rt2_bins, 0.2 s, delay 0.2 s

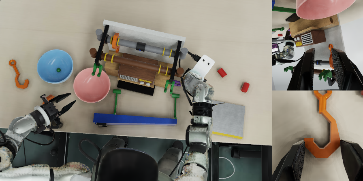R 408 -187 13, 44 -24 -87, -50 -87 -1, 47. L 232 230 143, 68 -58 -45, 71 68 20, 24. Camera 77 -5 940, 26 3 -97, 13 -99 0

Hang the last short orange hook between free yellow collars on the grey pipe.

0 117 125 140 128 128 151 149 128 128 128 128 128 128 182
